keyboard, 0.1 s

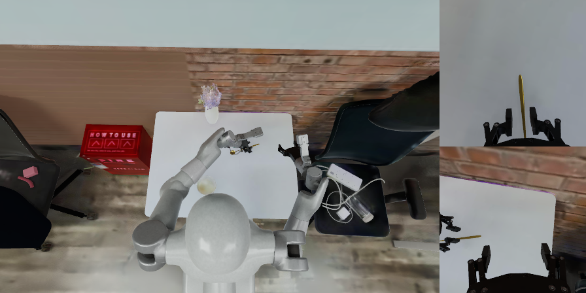R 343 1151 408, -19 58 79, 97 0 24, 71. L 167 1289 456, 54 82 18, 32 0 -95, 25. Camera 1317, 0 94 33, 100 0 0

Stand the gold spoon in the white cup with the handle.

L> d2 s2 x1
